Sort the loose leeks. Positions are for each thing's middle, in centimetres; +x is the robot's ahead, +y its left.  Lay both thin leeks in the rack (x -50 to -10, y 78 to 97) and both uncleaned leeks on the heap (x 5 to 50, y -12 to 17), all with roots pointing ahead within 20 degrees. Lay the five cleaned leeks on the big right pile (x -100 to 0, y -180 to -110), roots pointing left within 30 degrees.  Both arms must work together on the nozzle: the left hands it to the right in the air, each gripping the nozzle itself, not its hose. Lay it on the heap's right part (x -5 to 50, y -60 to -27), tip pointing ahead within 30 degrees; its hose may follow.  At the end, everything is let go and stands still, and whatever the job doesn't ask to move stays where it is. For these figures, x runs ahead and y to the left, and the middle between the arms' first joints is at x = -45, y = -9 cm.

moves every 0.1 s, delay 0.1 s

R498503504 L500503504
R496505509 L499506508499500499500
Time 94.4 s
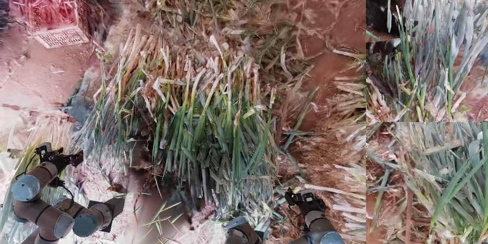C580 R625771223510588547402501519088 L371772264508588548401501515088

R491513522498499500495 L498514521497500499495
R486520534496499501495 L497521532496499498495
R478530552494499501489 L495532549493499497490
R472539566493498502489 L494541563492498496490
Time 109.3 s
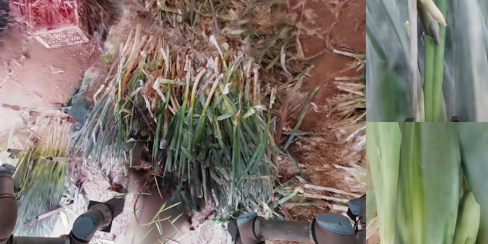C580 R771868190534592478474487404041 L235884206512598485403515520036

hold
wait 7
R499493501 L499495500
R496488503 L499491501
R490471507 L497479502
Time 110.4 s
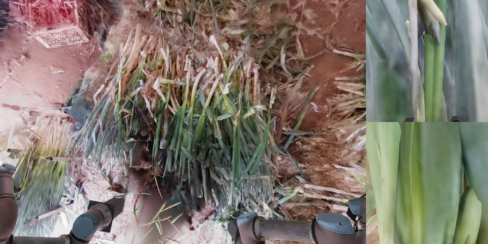C580 R771869190533592478474487404041 L236884206512598485403515520036

R484456511 L495469505
R469440520501502500500 L495452509
R456428527501503500500 L496439512
R437430537503508500500 L505431519
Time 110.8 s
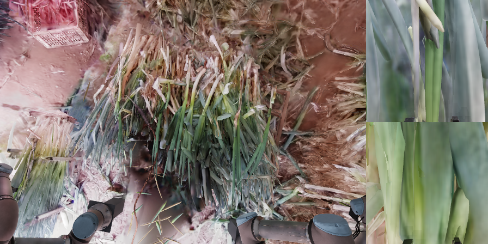C580 R768859193533592478474487404041 L235877207512598485403515520036

R422435544504512500500 L514427525501499501500
R409447550505515500500 L530430534501498502500
R401456554506518500500 L544434541502497502500
R396465556507519500500 L556440546502497503500
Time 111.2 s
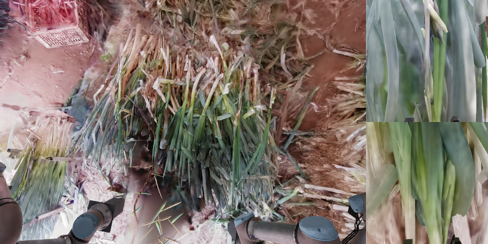C580 R751843203531592478465490407041 L237860213511598486403514520036

R393471558507521500500 L565446549502497503500
R391477558508521501500 L571451551502497503500
R389481559508521501500 L574455553502497503500
R388486559508521501500 L576460554502496503500
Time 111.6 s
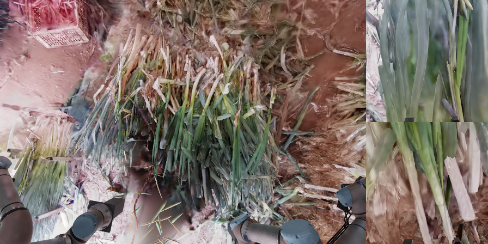C580 R725835216527594479450496414041 L252846225509599488402511517036

R388490559508521501500 L578465555502496503500
R388494559507521501500 L579471556502496503500
R388497559507521500500 L581476557502496503500
R388499559507521500500 L582482558502496503500
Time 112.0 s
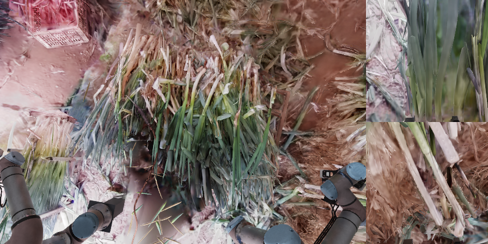C580 R699833230523595481435501424041 L270837239507599489401508514036

R388500559507521500500 L583487559502496503500
R388500559507521501500 L583492559502496503500
R388500559508522501500 L584496559502497503500
R388500559508522501500 L584499560502497503500
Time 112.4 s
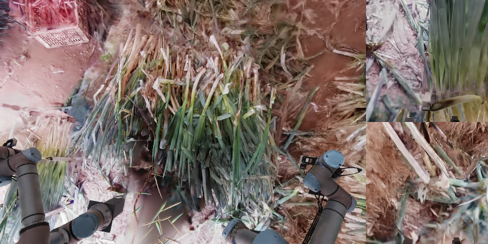C580 R672833245520597483423505437041 L289833253504600491401505511036

R389498559508522500500 L584501560502497503500
R388499559508521500500 L584502560502496503500
R388500559507521501500 L584502560502496504500
R388500560507521501500 L584503560502496504500
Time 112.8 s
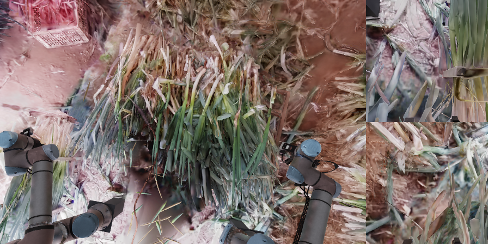C580 R645832259516598486412508453041 L309833268502600493400502509036

R388500560507521501500 L583503560502496504500
R388500560507521501500 L583503561502496503500
R388500560507521500500 L583502561502497503500
R388500560508521500500 L584503561502497503500
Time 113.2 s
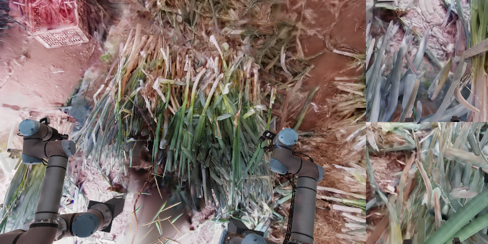C580 R618832273514599490405510469041 L329834283499600494400499505036

R388500560508521500500 L584503561502497503500
R388501559508521501500 L584503561502496503505
R388501559508521501500 L584503561502496504505
R388501559507521501500 L584503562502496504505
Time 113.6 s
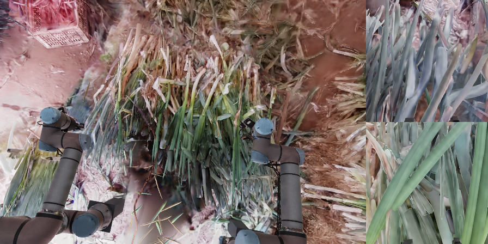C580 R591832287512599494401511488041 L348834298497600496400497502036

R388501559507521501500 L584503561502496504505
R388501560507521501500 L584503561502496503500
R388501560507521501500 L584503561502497503500
R389501559508521500500 L580503558502497503500
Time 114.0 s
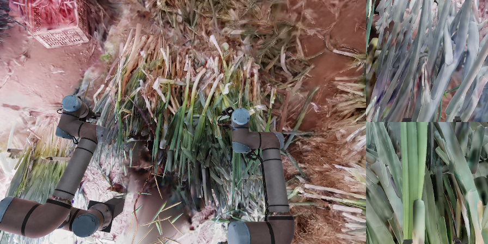C580 R565832302511599498401511506041 L368834313494600497400494499041

R391501558508521500500 L577504556502497503500
R401501552507519500500 L567504548501497503500
R411501546506517500500 L559503542501497503500
R431501535504513500500 L545503532
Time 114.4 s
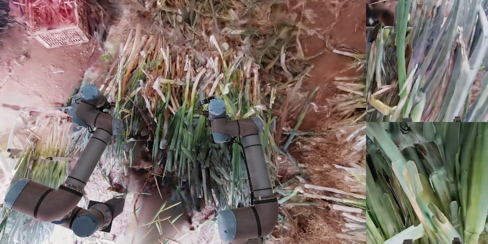C580 R539832315510599503403509524041 L386835327491600499400491496041

R448501526503510500500 L533503524
R466501516502506500500 L521502515
R480501509501503500500 L512502509
R489501504 L507502505
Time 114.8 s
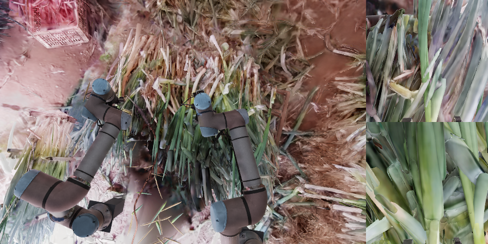C580 R526832322511599505406508533041 L395835333490599499401490495041

R494501502 L503502503
R497501501 L502502502
R498501500 L501502501
R498501500
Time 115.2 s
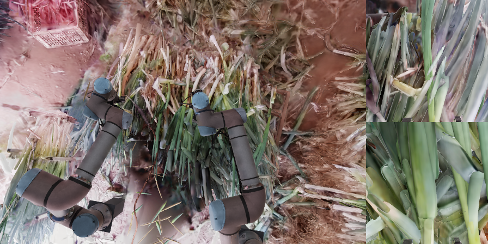C580 R523832323511599505406508534041 L396835334490599499401490495041

hold
hold
hold
hold
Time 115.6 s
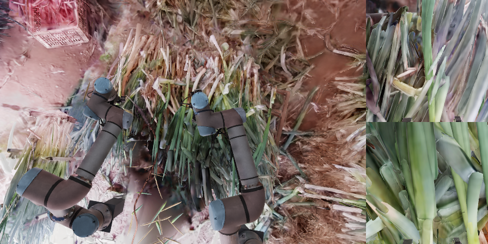C580 R523832323511599505406508534041 L396836335490599499401490495041

hold
R502506499 L499505501
R503511499500499501500 L498511502500499500500
R506528498500497501500 L495527505500496500500
R509542498501495501500 L493542507500494500500
R513555498501494501500 L491557509500493500500
R514565498501493501500 L490567510500492500500
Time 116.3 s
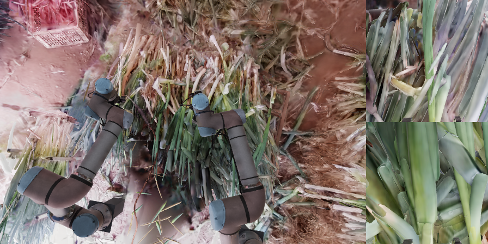C580 R523837323510599505406508532041 L396839335490599499401490493041

R513567499501494501500 L490569508500493500500
R512566500500496501500 L491568506500495500500
R509558500 L493557503500497499500
R507548501 L494547501
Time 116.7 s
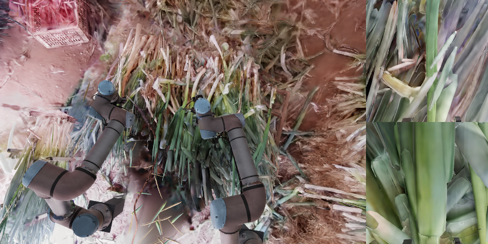C580 R526853323509599507404507527041 L393857338490599498401489487041

R505537501 L496536500
R504529501 L497528499
R503522501 L497522499
R503518501 L498517499
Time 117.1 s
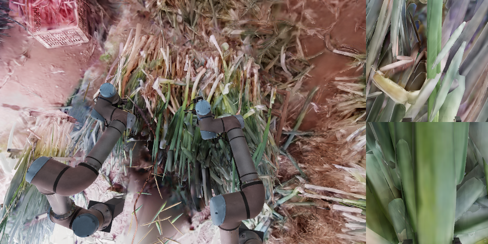C580 R528863323509599506404507526041 L392866338490600499401490486041

R503512500 L498512500
R502508500 L499508500
R502505500500500500460 L499504500500500500460
R502503500500500500460 L500503500500500500460
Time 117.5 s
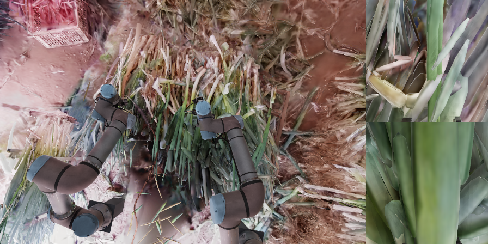C580 R528866323509599506404507526041 L392869338490600499401490486041

R502502500500500500460 L500502500500500500460
R502502500 L500501500
R501501500500500500468 L500501500500500500472
R500501499500500500483 L500500500500500500486
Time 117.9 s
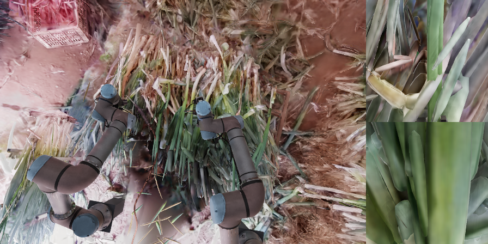C580 R528867323509599506404507526016 L392870338490600499401490486012

R500501500500500500487 L500500500500500500491
R500500500500500500487 L500500500500500500491
R500500500500500500487 L500500499500500500491
L500499500
L500499500
L500499500
hold
R500494500 L500494500
R500489500 L500488500
R501473499 L499472499
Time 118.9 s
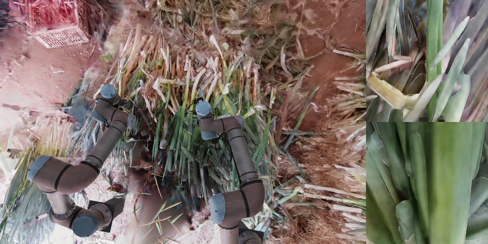C580 R528867323509599506404507526014 L392870338490600498401490486010

R502457499 L498457500
R508439496 L492440496
R515426493 L486429492
R522425488 L479428487
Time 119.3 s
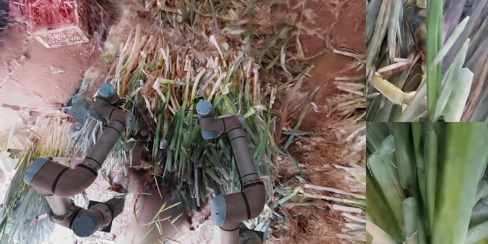C580 R529859323509599506404507526012 L391862337490599498402490486010

R526428485 L475431483
R524441486 L477444484
R520455487 L480456487
R514471491 L486471491
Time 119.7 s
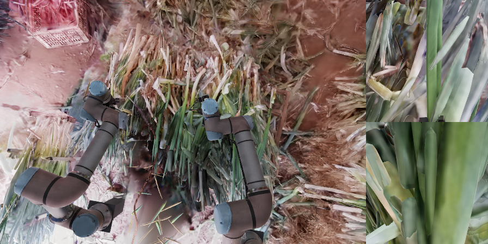C580 R535843320509599506404507526012 L386846333490600498401490486010

R508482495 L491483495
R504489497 L495490497
R502493499 L498495499
R501495500 L499497500
